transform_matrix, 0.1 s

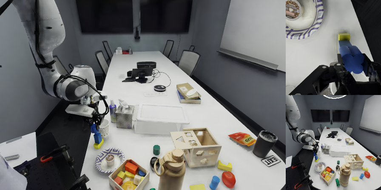R 381 148 150, -2 -1 -100, -48 87 0, 36. Camera 153 -473 664, 62 64 -46, 71 -70 0
matrix: -0.874 -0.485 -0.018 0.381 -0.485 0.875 -0.010 0.148 0.020 0.000 -1.000 0.150; gripper: 0.036

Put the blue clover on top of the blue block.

matrix: -0.868 -0.496 -0.001 0.387 -0.496 0.868 0.000 0.153 0.001 0.001 -1.000 0.144; gripper: 0.000
